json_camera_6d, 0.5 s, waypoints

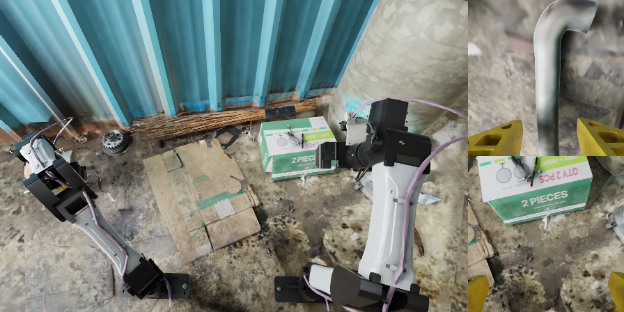R 284 8 652, -1 8 100, 100 3 0, 94. L -585 99 911, -4 52 85, 93 -30 23, 41. Camera 855, 3 -56 -82
{"right": {"position": [0.284, 0.008, 0.652], "rotation": [0.030, -0.996, 0.079, 1.000, 0.031, 0.005], "gripper": 0.094}, "left": {"position": [-0.585, 0.099, 0.911], "rotation": [-0.376, -0.796, 0.474, 0.926, -0.302, 0.227], "gripper": 0.041}}

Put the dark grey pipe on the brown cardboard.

{"right": {"position": [0.284, 0.008, 0.652], "rotation": [0.030, -0.996, 0.079, 1.000, 0.031, 0.005], "gripper": 0.094}, "left": {"position": [-0.586, 0.101, 0.917], "rotation": [-0.373, -0.798, 0.473, 0.927, -0.298, 0.227], "gripper": 0.041}}
